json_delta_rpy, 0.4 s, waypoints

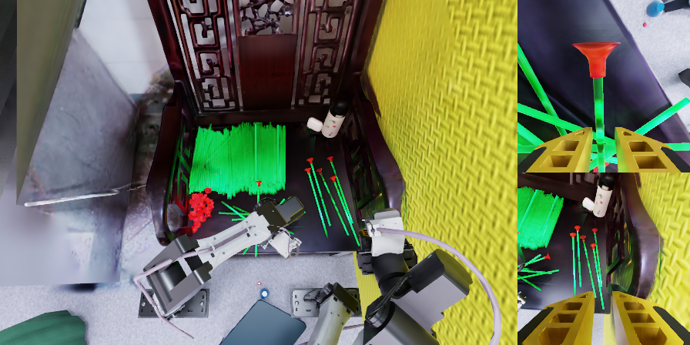R 163 -280 326, 77 -9 -64, 9 -97 24, 14. L 203 -49 31, 2 6 -100, -81 59 2, 17. Camera 75 -45 906, 36 1 -93, -1 -100 -2

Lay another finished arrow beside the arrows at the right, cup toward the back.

{"right": {"position": {"x": 0.0, "y": 0.1, "z": 0.1}, "rotation": {"roll": 0.0, "pitch": -0.1, "yaw": 0.1}, "grip": 0.14}, "left": {"position": {"x": 7.4, "y": -9.9, "z": 9.4}, "rotation": {"roll": -1.4, "pitch": -1.0, "yaw": 0.0}, "grip": 0.00}}
